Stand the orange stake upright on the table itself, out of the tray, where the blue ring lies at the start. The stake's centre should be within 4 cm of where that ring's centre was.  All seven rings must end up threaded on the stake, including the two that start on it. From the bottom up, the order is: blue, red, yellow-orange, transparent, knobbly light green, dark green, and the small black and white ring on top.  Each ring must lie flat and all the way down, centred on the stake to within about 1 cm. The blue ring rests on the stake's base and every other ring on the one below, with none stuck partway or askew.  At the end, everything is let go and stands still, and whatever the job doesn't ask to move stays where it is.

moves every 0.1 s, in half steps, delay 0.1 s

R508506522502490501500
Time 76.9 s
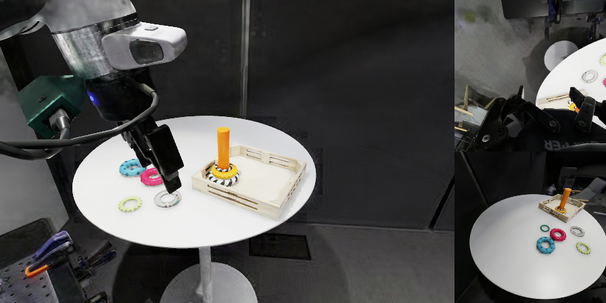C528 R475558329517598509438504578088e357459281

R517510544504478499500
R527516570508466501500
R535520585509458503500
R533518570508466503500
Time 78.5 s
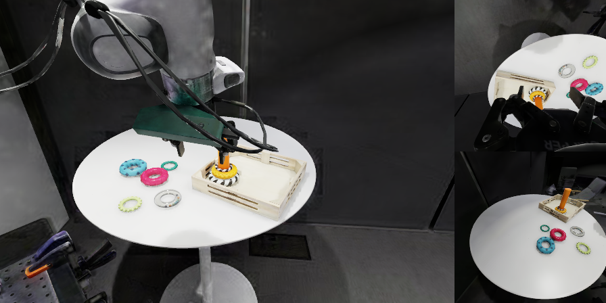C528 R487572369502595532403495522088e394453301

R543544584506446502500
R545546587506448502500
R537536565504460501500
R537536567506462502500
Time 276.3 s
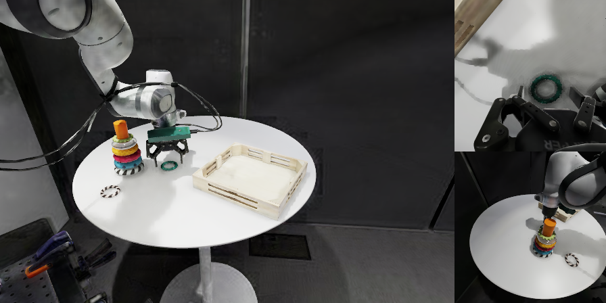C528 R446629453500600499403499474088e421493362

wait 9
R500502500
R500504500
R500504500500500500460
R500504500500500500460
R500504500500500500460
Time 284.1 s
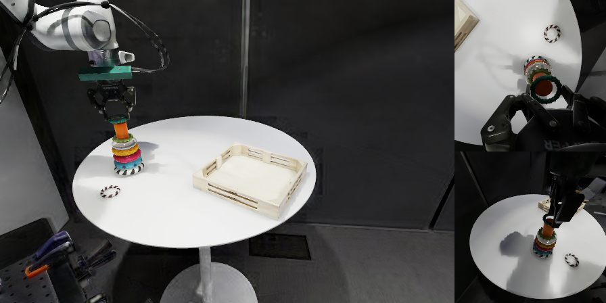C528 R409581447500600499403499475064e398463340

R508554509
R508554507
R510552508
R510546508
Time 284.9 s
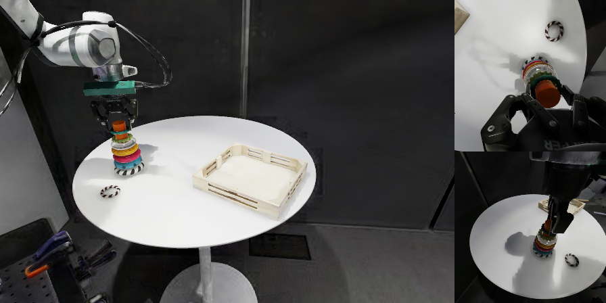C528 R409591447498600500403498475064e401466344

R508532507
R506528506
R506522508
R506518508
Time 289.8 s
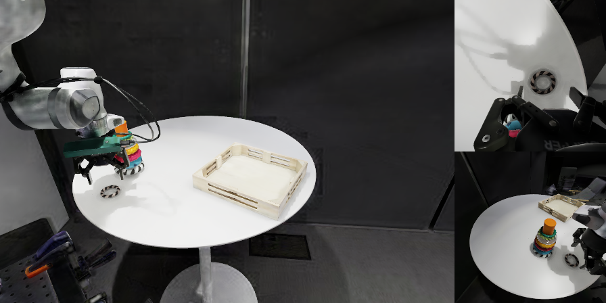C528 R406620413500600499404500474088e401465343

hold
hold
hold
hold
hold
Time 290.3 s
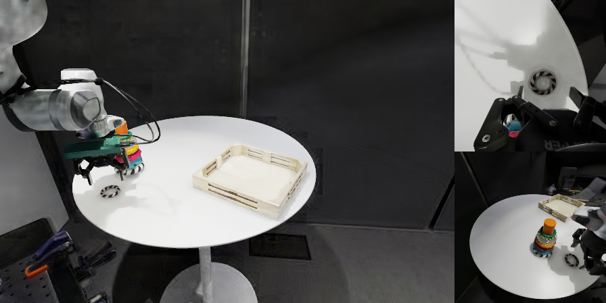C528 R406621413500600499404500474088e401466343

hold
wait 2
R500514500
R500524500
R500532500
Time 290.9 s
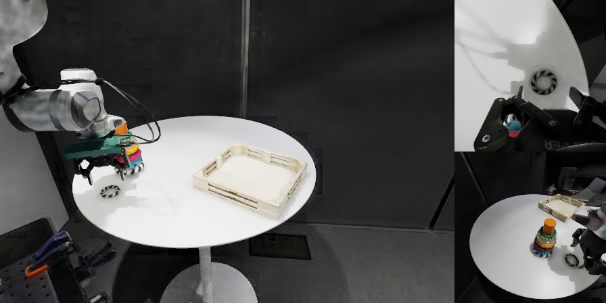C528 R406621413501600499404501474088e401466344

R499528502
R499526504
R500522506
R500522506
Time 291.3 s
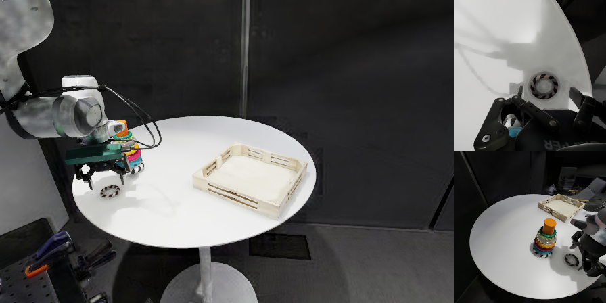C528 R406625413501600499404500474088e402468346

R500518506
R501518504
R501518504
R501514504
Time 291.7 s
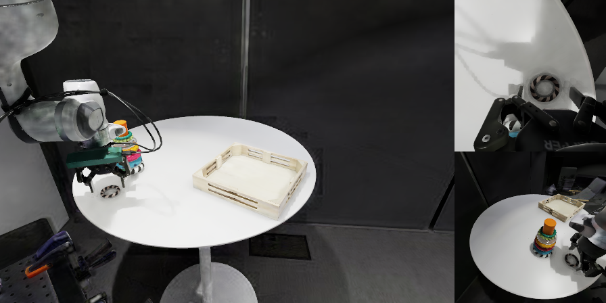C528 R406628413501600499404500474088e403470348

R501512504
R501508504
R503504505
R503502505
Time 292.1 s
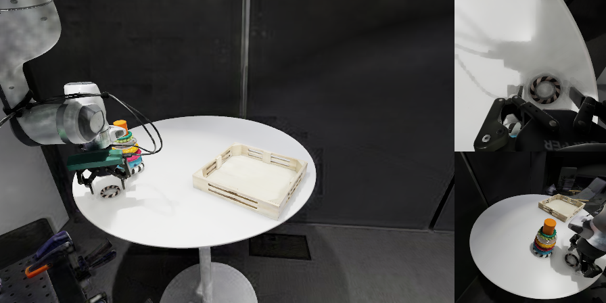C528 R406629413500600499404500474088e403471349

R501502504
R501502504
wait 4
R501502503499502502460
R502500501499502502460
R500500500500500500460
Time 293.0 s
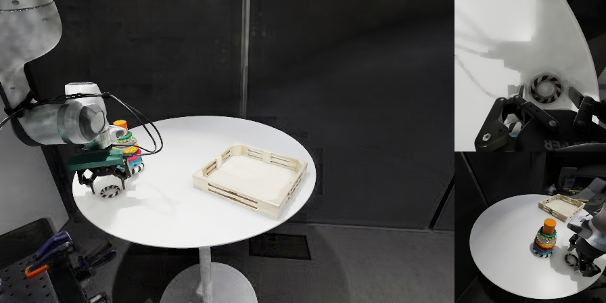C528 R406630414500600499403500474080e403471350

R501500498500500500460
R501500498500500500460
R501500498499500502460
R501500498499500502460
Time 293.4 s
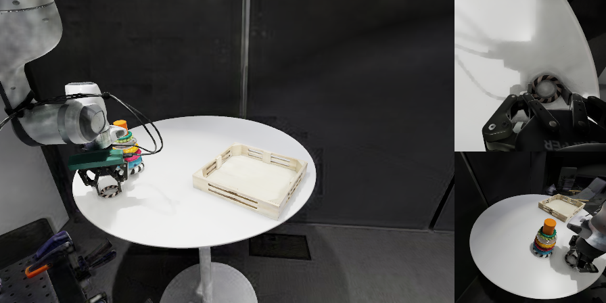C528 R406630414500600499403500474060e404471350

R501500498499500502460
hold
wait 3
R499470497
R498442499
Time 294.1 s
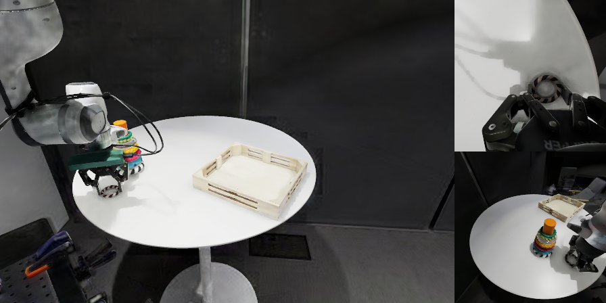C528 R406630414500600500403500474060e404471349

R499408502
R504380499
R507354504
R507340504497498495490
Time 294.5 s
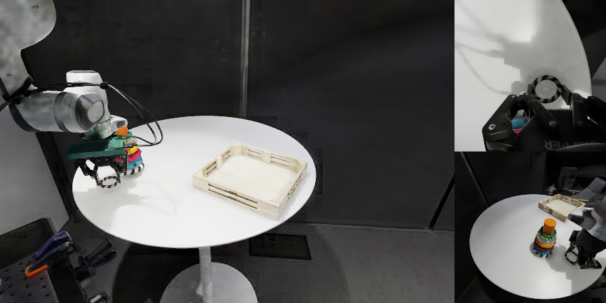C528 R406620417497600501403498475060e403467343

R507332511496498494490
R506332515496498494490
R505338529
R505346542
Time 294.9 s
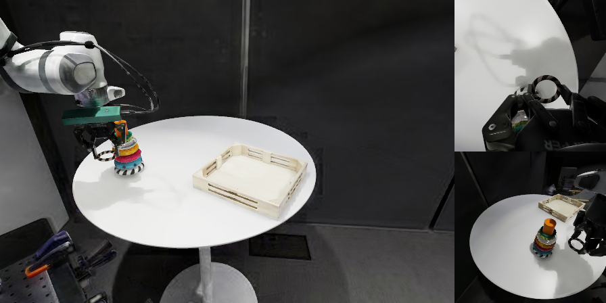C528 R407598422499600500403499475060e394459332

R507364566
R507382587
R505414592
R504442590
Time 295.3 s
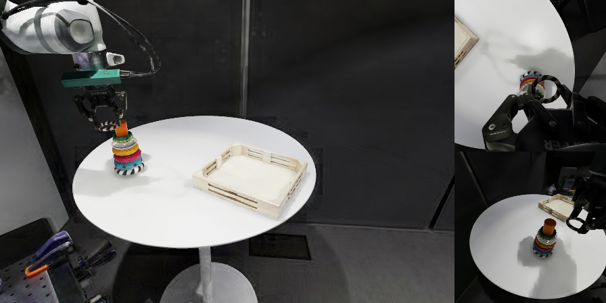C528 R409580430501600501403502474060e390456327

R503468579
R501484566
R498492550
R495506534
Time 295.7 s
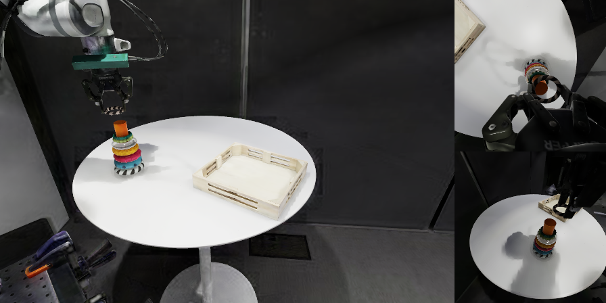C528 R410571443500600501404500474060e394459332

R495514521
R494520513
R493520508
R496518507
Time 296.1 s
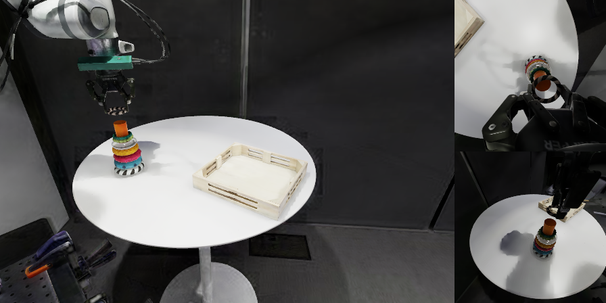C528 R410574447499600500404499474060e397461336

R495516509
R497514509
R496512511
R497508509
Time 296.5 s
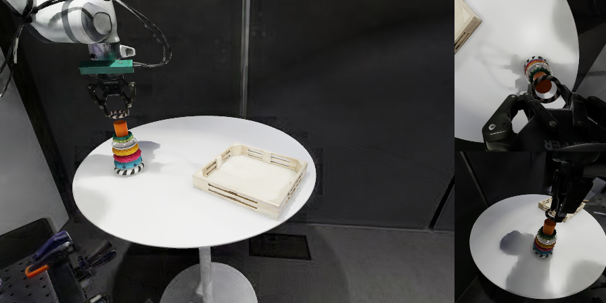C528 R410576447498600499404498474060e398462338

R499504510
R499500508
R499500508
R498498506
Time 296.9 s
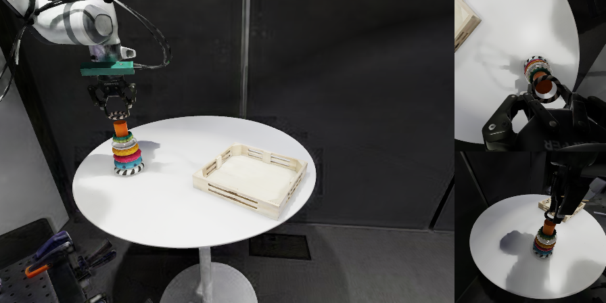C528 R410577447498600499404498474060e399463339

R498500506
R498500506
R498500506
R498500506
R498500506
R498498506
R499498504
hold
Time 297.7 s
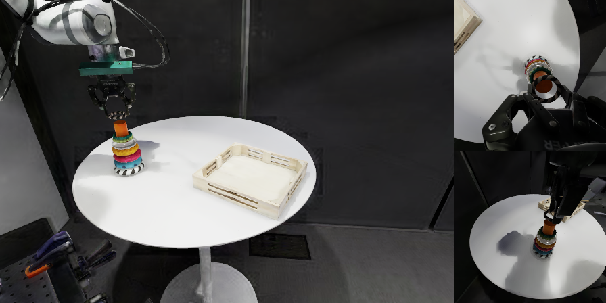C528 R410577448500600499403499474060e399463339

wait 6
R499512502
R499526502
R499536502
R497544501
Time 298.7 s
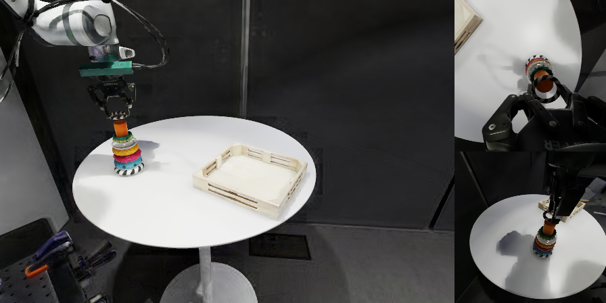C528 R410578449500600499403500474060e399463340

R499546497
R499544497
R499542496
R498538493
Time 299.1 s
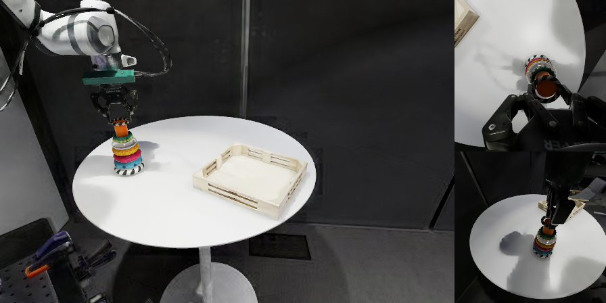C528 R410584449500600499403500474060e400465343

R498534493
R498528493
R497524495
R497524495
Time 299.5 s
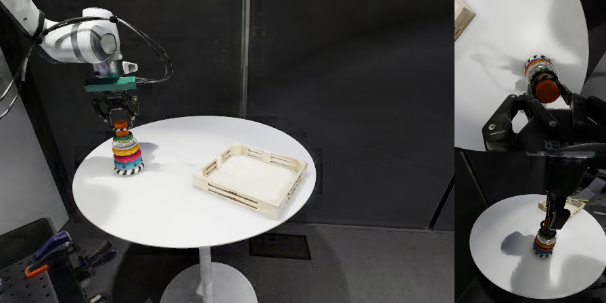C528 R410589449500600499403500474060e402467344

R497524495
R498522493
R498516493
R500510494
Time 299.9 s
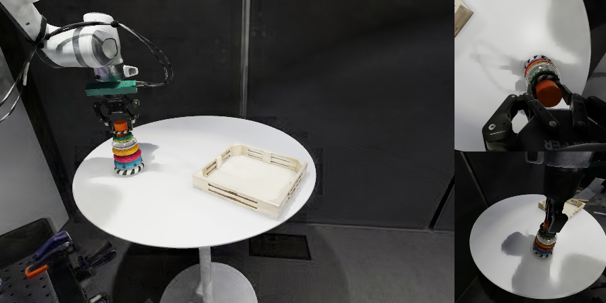C528 R410592449500600499403500474060e402468346

R500506494
R500504494
R498504493
R498504493
R498504493
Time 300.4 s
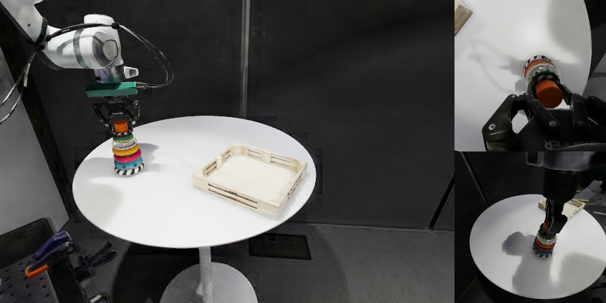C528 R410592449500600499403500474060e403468346

R498502493
R500502494
R499500496
R499500496
R499500496
R499500496
R499500496
R499500496
R499500496
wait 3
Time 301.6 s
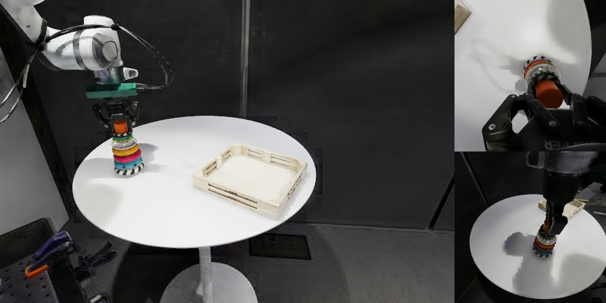C528 R410593449500600499403500474060e403468346

R501496498
R501496498
R501496498500500500529
R501496498500500500529
R501496498500500500529
R501496498500500500521
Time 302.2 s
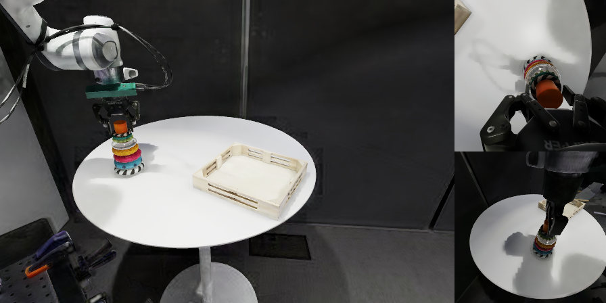C528 R410593449500600499403500474071e402468346

R501464498500500500512
R501430498
R514392496
R526364492
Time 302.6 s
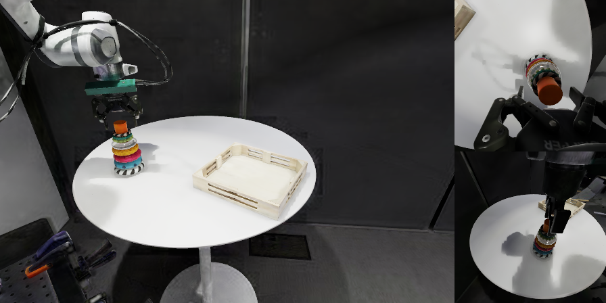C528 R411589450501600501403502474088e401466344

R536366493
R542382493496498507500
R525426494496496507500
R508466496495496509500
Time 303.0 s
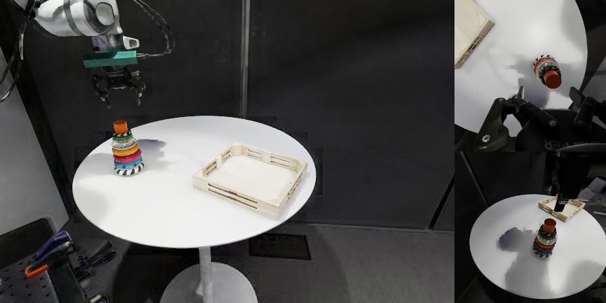C528 R417569449504600501403504476088e398462337

R494492498495496509500
R487502500494496511500
R487502500494496511500
R487502500494496511500
R489502501496496511500
R489502501496496511500
R489502501497496509500
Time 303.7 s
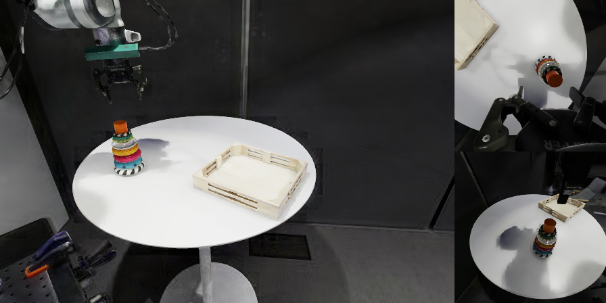C528 R419567449504600501403504476088e397461336

R489502501495496509500
R489502501495496509500
R491502501495496509500
R491502501495496509500
R491502501495496509500
R491502501495496509500
R491502501495496509500
R492500504497496509500
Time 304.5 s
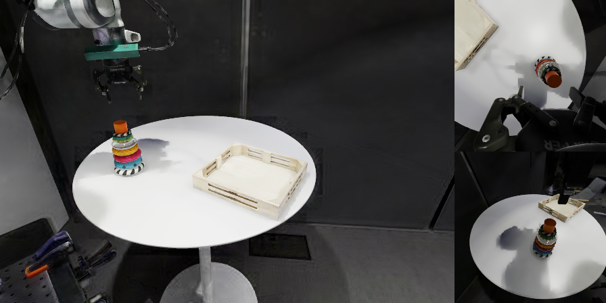C528 R418567448503600500403503475088e397461336

R496500507497498508500
R498502506
R498502506
R497502503
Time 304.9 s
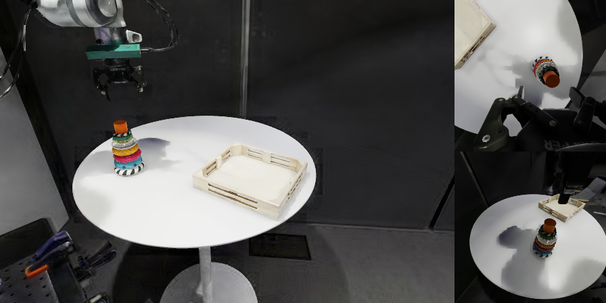C528 R418567448501600499403501474088e398461336

R497500503
hold
hold
hold
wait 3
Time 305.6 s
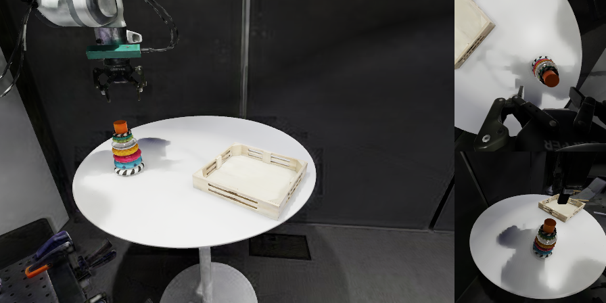C528 R417567449500600499403500474088e398462337

hold
hold
hold
hold
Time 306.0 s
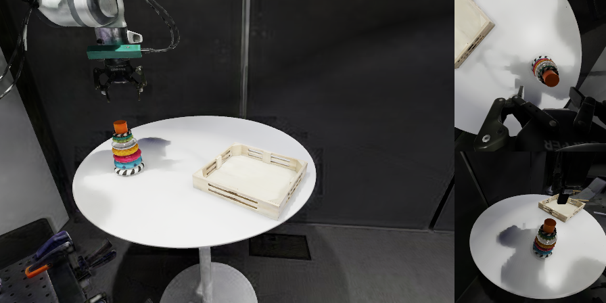C528 R417567449500600499403499474088e398462337

hold
hold
hold
hold
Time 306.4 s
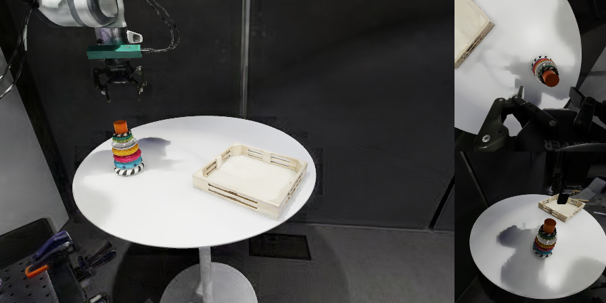C528 R417567449500600499403499474088e398462337

done
